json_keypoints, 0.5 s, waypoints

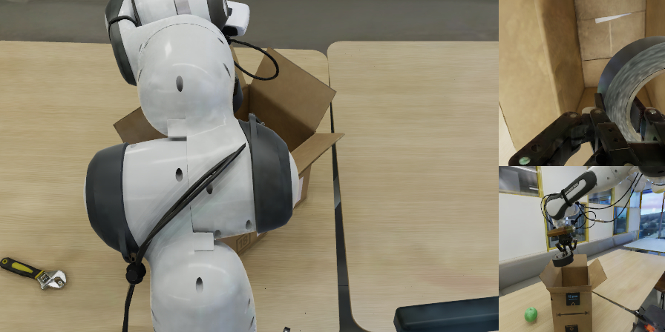R 581 63 406, -8 -19 -98, 74 65 -19, 29. Camera -196 -58 1300, 57 5 -82, 9 -100 0
{"arm": {"points": [591.0, 85.6, 523.3, 562.9, 46.7, 410.6, 598.9, 78.4, 401.3]}}

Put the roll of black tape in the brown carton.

{"arm": {"points": [602.0, 19.8, 464.2, 581.7, -10.9, 349.6, 596.9, 1.4, 345.3]}}
